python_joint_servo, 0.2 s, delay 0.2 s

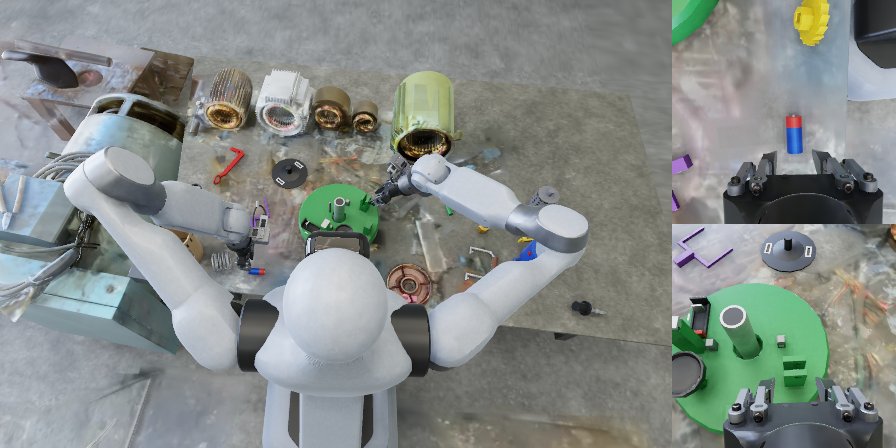R joints 29 39 -76 96 72 -41 -21, 534 -118 138, 26 43 -87, 85 -53 0, 47. L joints -68 -52 142 -121 -56 24 17, 317 273 66, 0 0 -100, -100 6 0, 40. Camera -170 2 1291, 46 0 -89, 2 -100 1
right.servo_j([0.502, 0.677, -1.334, 1.671, 1.260, -0.722, -0.366])
right.gripper.move(0.047)
left.servo_j([-1.182, -0.912, 2.475, -2.105, -0.972, 0.418, 0.295])
left.gripper.move(0.040)

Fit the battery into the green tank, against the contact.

right.gripper.move(0.048)
left.servo_j([-1.133, -0.969, 2.462, -2.092, -1.037, 0.412, 0.247])
